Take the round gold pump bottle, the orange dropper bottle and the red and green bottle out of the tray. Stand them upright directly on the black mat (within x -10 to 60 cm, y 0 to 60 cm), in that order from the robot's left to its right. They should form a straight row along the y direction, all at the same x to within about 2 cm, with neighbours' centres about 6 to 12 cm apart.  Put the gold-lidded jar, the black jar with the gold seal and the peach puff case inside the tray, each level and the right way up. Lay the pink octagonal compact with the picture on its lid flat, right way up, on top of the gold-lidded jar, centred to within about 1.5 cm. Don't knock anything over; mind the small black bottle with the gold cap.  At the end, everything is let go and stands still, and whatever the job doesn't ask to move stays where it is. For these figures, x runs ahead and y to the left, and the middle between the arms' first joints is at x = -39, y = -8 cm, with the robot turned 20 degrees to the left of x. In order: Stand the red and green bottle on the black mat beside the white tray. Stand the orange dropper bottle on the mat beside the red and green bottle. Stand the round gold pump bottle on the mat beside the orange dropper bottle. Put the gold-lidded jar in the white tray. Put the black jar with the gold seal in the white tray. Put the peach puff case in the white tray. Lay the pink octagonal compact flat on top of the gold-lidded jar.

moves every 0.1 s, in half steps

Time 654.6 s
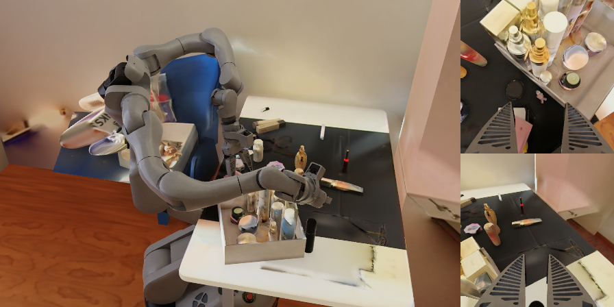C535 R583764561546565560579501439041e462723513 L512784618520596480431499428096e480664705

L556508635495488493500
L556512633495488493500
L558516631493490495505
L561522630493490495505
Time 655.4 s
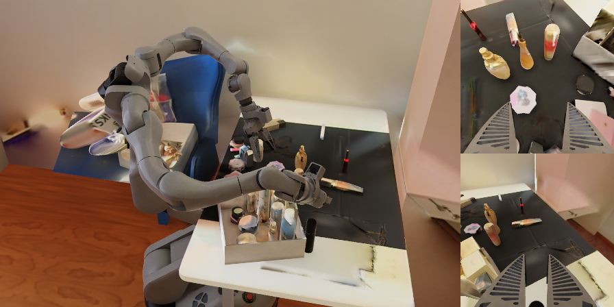C535 R583764561546565560579501439041e462723513 L540790666535590473438501422100e460675739

L539536568494494497500
L531530537496496497500
L514518512
L501510504
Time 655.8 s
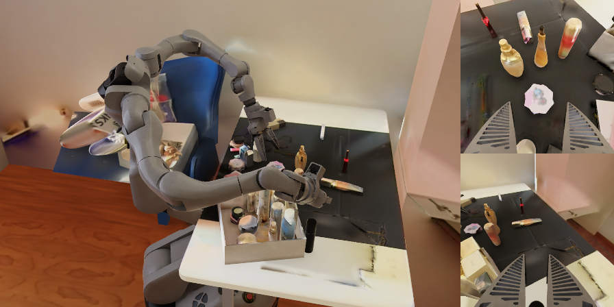C535 R583764561546565560579501439041e462723513 L545794672537588472439500420100e457678742

L500504502
L500504500
L498504500
L498504500
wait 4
L507518495500494500500
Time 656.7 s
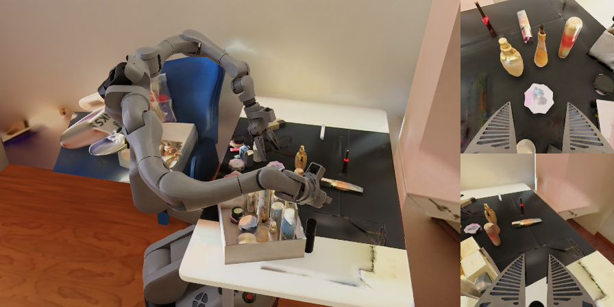C535 R583764561546565560579501439041e462723513 L546795673538588472440500420100e458679741

L514536488500490500500
L513548480498492502500
L515550480
L517548482500498502500
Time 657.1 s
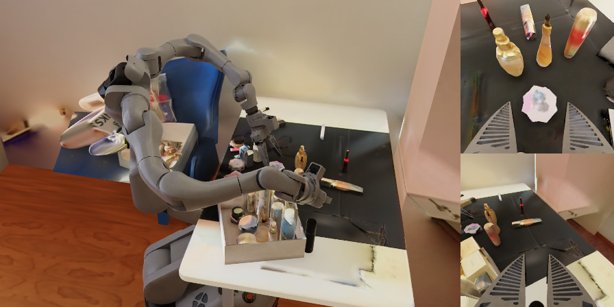C535 R583764561546565560579501439041e462723513 L549802670539588473444500417100e462682739

L516544484
L514536488
L510530489e512526490
L505516493e505520495
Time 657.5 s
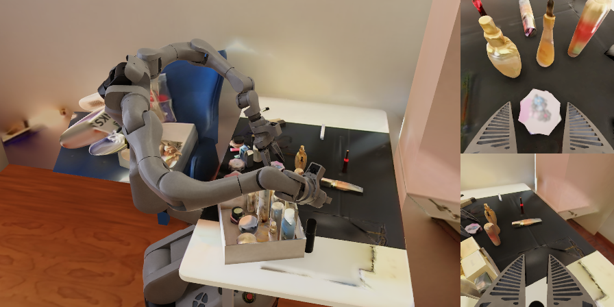C535 R583764561546565560579501439041e462723513 L552809668539588474444500417100e466687735

L497510495
L498500500500500500474
L502494500500500500474
L502494500500500500488
